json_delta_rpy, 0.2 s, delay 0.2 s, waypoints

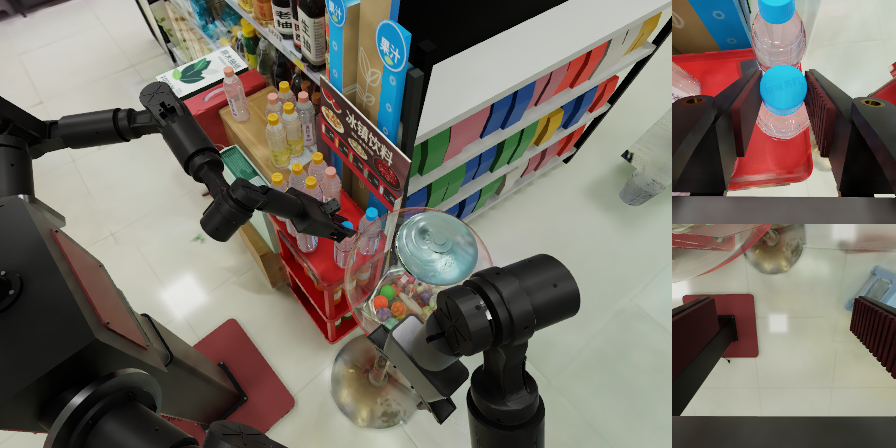R 329 -462 352, 1 2 -100, -2 -100 -2, 86. L 509 -121 206, 55 -10 -83, -18 -98 -1, 29. Camera 182 -476 1038, 32 39 -86, 76 -65 -1

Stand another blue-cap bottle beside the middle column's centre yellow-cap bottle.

{"left": {"position": {"x": 4.0, "y": 16.0, "z": 9.2}, "rotation": {"roll": -0.6, "pitch": -0.6, "yaw": 0.0}, "grip": 0.26}}
